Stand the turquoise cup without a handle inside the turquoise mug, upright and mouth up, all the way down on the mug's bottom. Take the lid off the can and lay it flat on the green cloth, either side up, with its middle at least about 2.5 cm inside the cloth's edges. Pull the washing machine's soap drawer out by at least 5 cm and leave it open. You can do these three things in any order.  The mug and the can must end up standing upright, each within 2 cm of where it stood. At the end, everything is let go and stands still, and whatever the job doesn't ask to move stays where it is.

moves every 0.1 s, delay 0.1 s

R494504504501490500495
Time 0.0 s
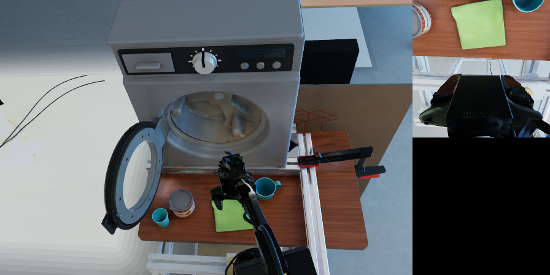C554 R495694340496599491400496501050

R487508507502482499495
R478514509501472500490
R473516510501464500492
R472517510502462500488
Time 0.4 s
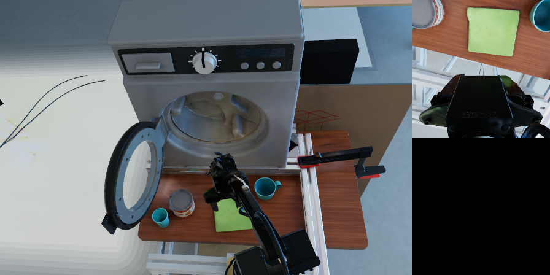C554 R489698343497600491404495473041

R471518510502462499492
R471517510502462499488
R471517510502462500491
R471518509502463500495
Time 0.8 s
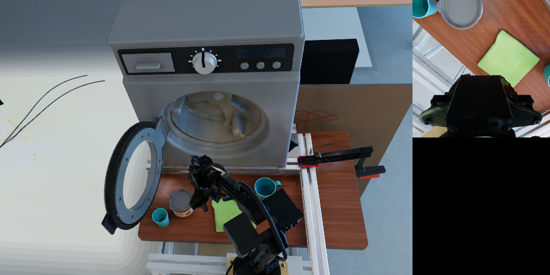C554 R476704349501600494432496426026

R471518510502463499500
R473517509502465499500
R475515508502468500500
R481512505502477500500
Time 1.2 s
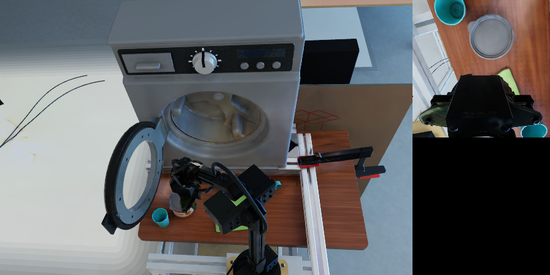C554 R464711353502600498478498403023

R486508504501484500500
R492504502501491500500
R497502501
R498501500
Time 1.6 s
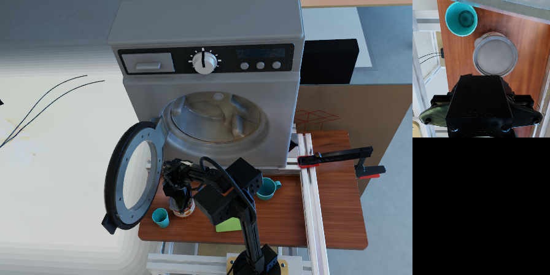C554 R459713354502600499497499400023

hold
hold
hold
hold
hold
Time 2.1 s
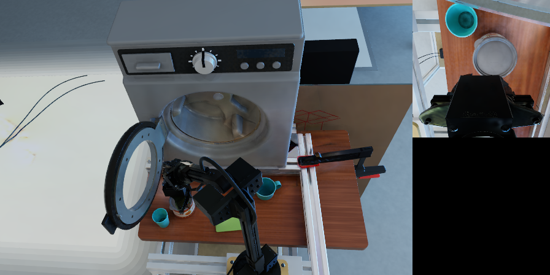C554 R459713354502600500498500400023

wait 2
R490507497500501500500
R479514494
R484519493499500499500
R496520493498500498500
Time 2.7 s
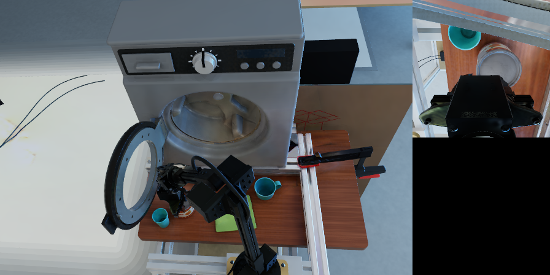C554 R454717353502600500498500400023

R502518497
R502515498
R502509499
R502507498
